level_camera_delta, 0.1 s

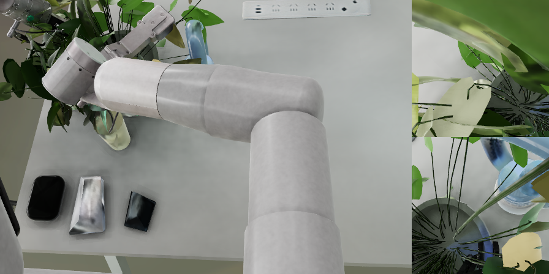R -221 743 522, 16 86 49, 67 27 -69, 14. L -330 743 637, 45 87 18, 65 -18 -73, 14. Camera 857, -11 88 47, 99 13 0

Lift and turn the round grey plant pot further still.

R500496501500500500486 L496498502500499501486
